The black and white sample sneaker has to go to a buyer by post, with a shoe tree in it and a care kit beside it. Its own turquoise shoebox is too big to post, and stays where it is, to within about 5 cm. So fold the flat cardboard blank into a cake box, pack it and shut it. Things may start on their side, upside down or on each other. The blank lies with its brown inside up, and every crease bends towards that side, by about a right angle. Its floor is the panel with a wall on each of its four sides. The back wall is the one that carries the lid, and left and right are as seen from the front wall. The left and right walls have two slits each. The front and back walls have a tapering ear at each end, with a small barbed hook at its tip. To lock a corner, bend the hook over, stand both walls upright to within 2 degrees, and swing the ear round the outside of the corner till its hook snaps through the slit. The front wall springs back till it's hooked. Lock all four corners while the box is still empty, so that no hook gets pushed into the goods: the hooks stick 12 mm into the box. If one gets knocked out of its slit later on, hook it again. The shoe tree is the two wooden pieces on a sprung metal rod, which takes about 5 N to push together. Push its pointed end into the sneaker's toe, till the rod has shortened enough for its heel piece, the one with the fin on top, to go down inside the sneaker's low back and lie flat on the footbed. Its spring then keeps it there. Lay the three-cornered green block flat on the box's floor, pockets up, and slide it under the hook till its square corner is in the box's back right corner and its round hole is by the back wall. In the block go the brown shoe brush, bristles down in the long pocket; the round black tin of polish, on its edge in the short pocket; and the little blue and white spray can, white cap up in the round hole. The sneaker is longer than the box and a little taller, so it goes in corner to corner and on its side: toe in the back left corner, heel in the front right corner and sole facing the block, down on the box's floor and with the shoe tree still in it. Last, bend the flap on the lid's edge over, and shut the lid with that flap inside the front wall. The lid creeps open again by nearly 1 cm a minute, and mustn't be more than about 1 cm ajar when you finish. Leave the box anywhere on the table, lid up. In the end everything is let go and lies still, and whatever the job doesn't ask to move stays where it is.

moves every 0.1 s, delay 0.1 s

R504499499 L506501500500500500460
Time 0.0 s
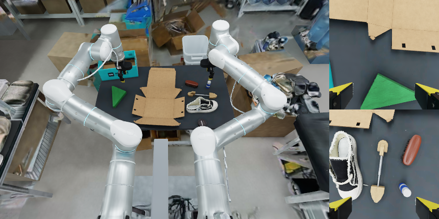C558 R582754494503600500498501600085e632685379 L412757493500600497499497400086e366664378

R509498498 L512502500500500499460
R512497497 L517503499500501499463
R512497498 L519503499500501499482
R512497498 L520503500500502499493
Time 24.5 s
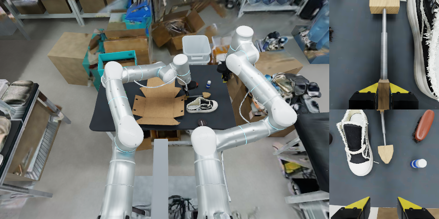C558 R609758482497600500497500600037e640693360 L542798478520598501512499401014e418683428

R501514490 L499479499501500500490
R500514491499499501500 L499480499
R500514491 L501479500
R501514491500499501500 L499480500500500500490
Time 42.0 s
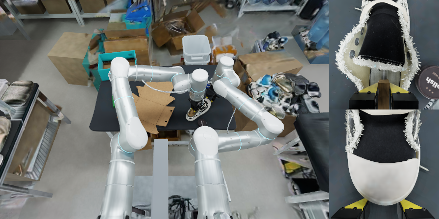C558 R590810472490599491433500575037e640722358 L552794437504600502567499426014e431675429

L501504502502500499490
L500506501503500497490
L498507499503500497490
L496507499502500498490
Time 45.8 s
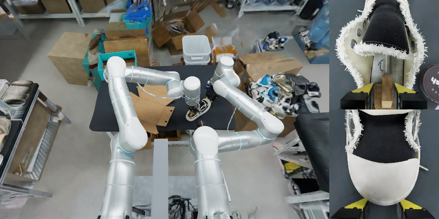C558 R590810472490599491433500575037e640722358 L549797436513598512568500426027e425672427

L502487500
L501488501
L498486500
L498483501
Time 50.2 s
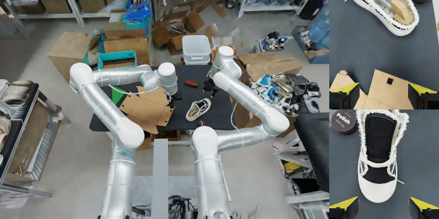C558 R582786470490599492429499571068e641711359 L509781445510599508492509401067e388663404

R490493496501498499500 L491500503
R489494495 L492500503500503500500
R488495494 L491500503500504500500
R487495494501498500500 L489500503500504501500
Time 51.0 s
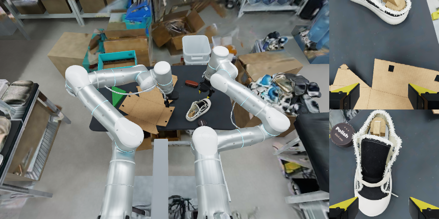C558 R573783465491599493427499569068e641710359 L502782447509599508479509403067e384663401

R488496495 L492500502
R489497495501498500500 L492500503500503500500
R488497494 L490500504500504500500
R486497494501498500500 L489500504500504501500
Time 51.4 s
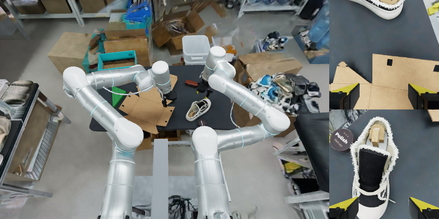C558 R568781463492599493426499567068e641709360 L498782448509599507471509405067e381664398

R485497494501497500500 L489500504500504501500
R484497493501497499500 L490499504501504500500
R484497493 L489499504501504500500
R485496494501497500500 L489500504500504501500
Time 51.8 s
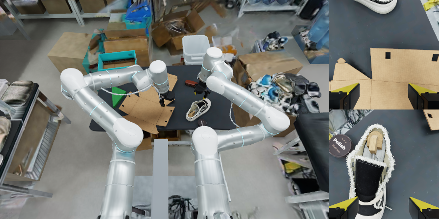C558 R563780460493600493424499565068e641709361 L494782449508599507464509407067e379664396

R489497496 L491500503500503501500
R488498495501498500500 L492500503500503500500
R486498494 L491500504500504500500
R484498493501497499500 L489500504500504501500
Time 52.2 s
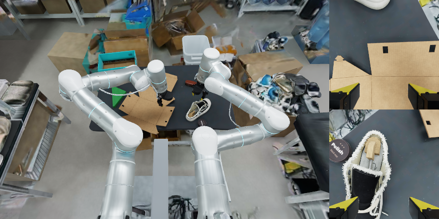C558 R558780458493600494423499563068e640708362 L491782449508599506458509410067e377664394

R484498494501497499500 L489500504500504501500
R485499494 L489499505500504500500
R485498494501497500500 L489500505500504500500
R486498494501497500500 L488500505501504501500
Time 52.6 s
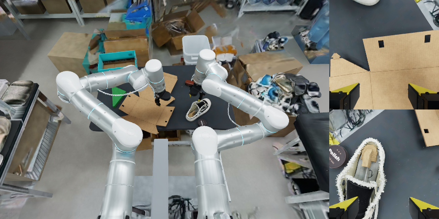C558 R553779456494600494421499561068e640708364 L487782450507600506451509413067e375665392

R488498495 L491500503
R488499495501498499500 L491500503500503500500
R487499495 L491500502500505500500
R485499493501497500500 L489500503500504501500
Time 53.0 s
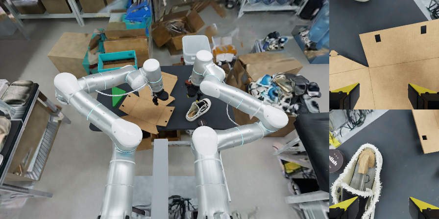C558 R548779454495600495420499559068e640708365 L484782451507600506445509417067e373665390

R485499493 L489500504500504501500
R485499493501498500500 L489500505500504501500
R484499494501497499500 L489500505500504500500
R484499494 L489500504500504500500
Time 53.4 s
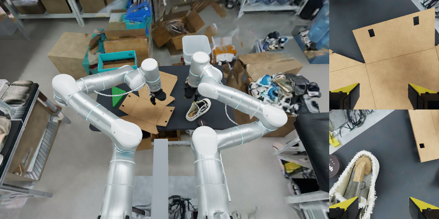C558 R543779451495600496418498557068e639708367 L480782452506600505439508421067e371666388

R488499495 L491500503
R489500495500498500500 L491500504500502501500
R487500494501497500500 L490500504500505501500
R485500493 L489499505500505500500
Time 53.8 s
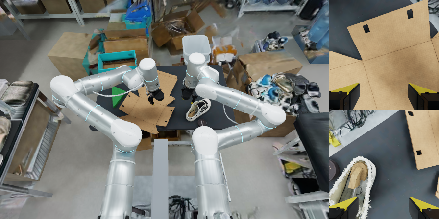C558 R538779449496600496417499555068e638708370 L477782452506600505434508425067e370666385

R485500492500497499500 L489499504500504500500
R485500493500497499500 L489500504501503500500
R485500493 L489500504501504500500
R485500493501497500500 L489500504500504501500
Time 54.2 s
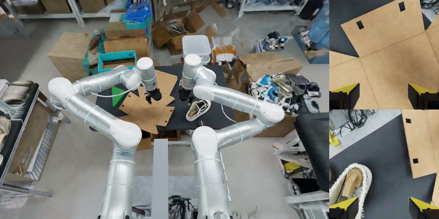C558 R533779447496600496415499553068e637707372 L473782453506600505429508430067e368667383

R489500495 L491500503500503501500
R489500494 L491500504500503500500
R487501494501498499500 L490500504500504500500
R485501493 L488500504500504501500
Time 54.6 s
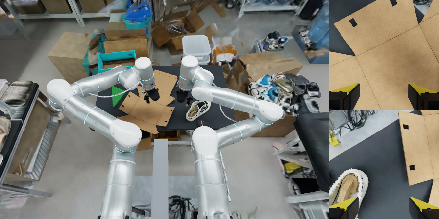C558 R528779444497600497414499551068e636707375 L470782454505600505424507436067e366668381

R484501492 L489500504500504501500
R485501493500498500500 L489500505500504500500
R486501493500497500500 L489500505500504500500
R486501493 L488500504500503501500
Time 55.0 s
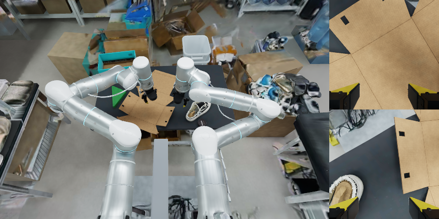C558 R522780442497600498413499549068e634707379 L466782455505600504419506442067e365668379

R489501495501498499500 L491500503500502500500
R489502495 L491500504500503500500
R487503493e494504511 L489500504500504500500
R486503492500498499500e493504512 L489500504500504501500
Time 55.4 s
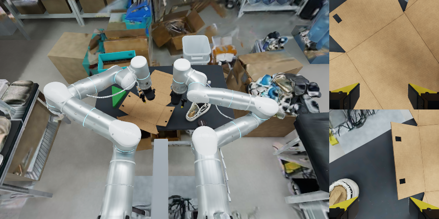C558 R518780440498600499412499548068e632707382 L462782456505600504416506447067e364669377

R485503492500497500500 L489500504500504501500
R485503492 L489500504500504500500
R486503492500498499500 L488500504500504500500
R486503492 L488500504500504501500
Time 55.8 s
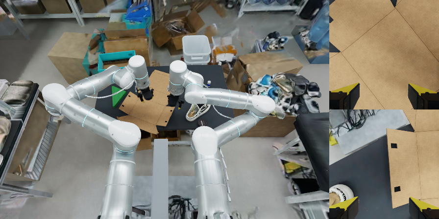C558 R512781437498600499411499546068e630708386 L459783457504600503412505453067e363669375

R489503494500498499500 L491500504501503501500
R489503494500497500500 L491500504501503500500
R488503494 L490500504500504500500
R486504492500498499500 L488500504500504500500
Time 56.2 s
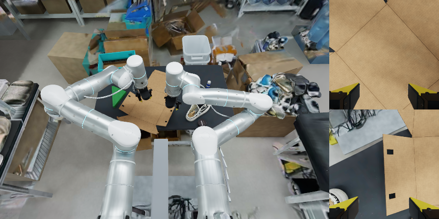C558 R508782435499600499410499543068e628708391 L455783457504600504409505459067e362670374

R486504492 L489500505500504500500
R486504492501497499500 L488500504500504501500
R486504493 L488500504500504501500
R486504491500497500500 L489500504500504500500
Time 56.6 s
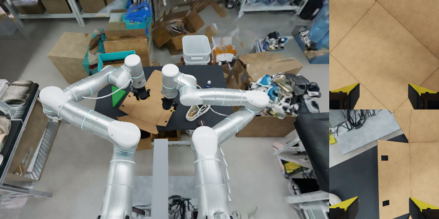C558 R502782433499600500409499542068e625708395 L451783458503600503406504467067e361670372

R490503493 L491500504
R495502496e496494505 L488500504500504501500
R498501499e498493503 L486500504500507501500
L484500506500506501500
